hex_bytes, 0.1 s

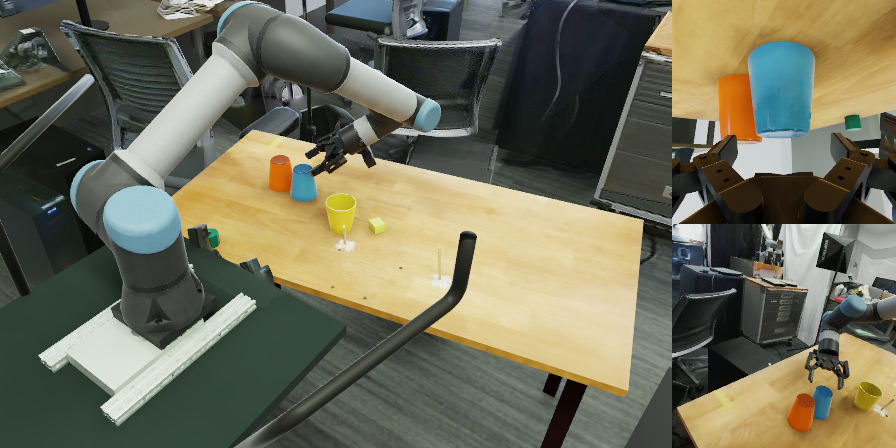R -68 812 1326, -85 50 -14, 15 0 -99, 85. Camera 909, 0 61 79, 100 0 0

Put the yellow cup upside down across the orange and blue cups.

7D27FF7CD800800800000
